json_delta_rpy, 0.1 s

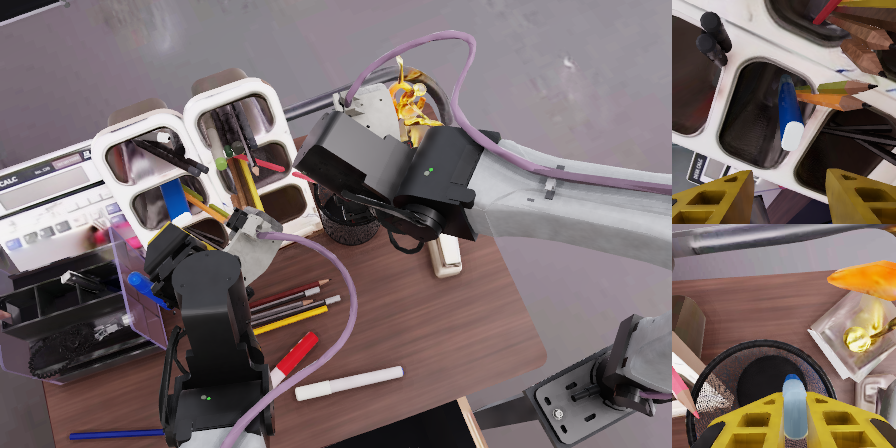R 334 -53 124, 55 -12 -83, -17 -99 3, 9. L 341 166 128, 87 1 -49, -43 -44 -79, 37. Camera 72 113 793, 31 -15 -94, -43 -90 0

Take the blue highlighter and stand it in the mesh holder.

{"right": {"grip": 0.00}, "left": {"grip": 0.40}}
